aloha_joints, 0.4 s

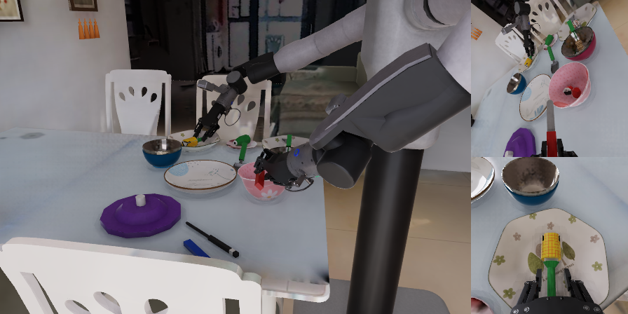R joints 58 40 -80 -35 47 -6 54, 584 -267 34, 39 63 -67, 86 -51 2, 34. L joints -58 101 109 -116 4 -29 5, 295 245 132, 54 -69 -48, -72 -7 -69, 15. Camera 218 936 431, 18 -92 -36, -98 -19 0
[-1.006, 1.763, 1.902, -2.022, 0.064, -0.512, 0.089, 0.22, 1.011, 0.701, -1.395, -0.604, 0.826, -0.109, 0.947, 0.49]

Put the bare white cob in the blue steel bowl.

[-1.006, 1.763, 1.902, -2.022, 0.064, -0.512, 0.089, 0.00, 1.007, 0.690, -1.398, -0.585, 0.825, -0.117, 0.954, 0.00]
